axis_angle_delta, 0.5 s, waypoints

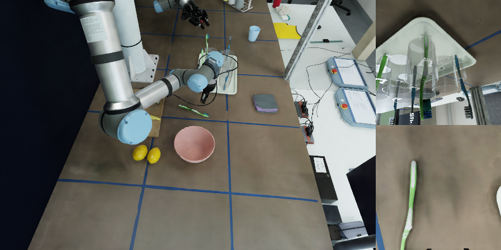R 452 -302 69, -8 12 -99, 30 95 9, 42. L 435 187 214, 68 -57 -47, 67 74 7, 42. Camera 403 -1121 985, -3 57 -82, 100 7 1

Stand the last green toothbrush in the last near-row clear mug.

right position: -1.6 -6.3 -3.3; rotation: 0.04 0.71 -0.70 20.6; gripper: 4.2
left rotation: 0.41 0.09 0.91 0.1; gripper: 4.2
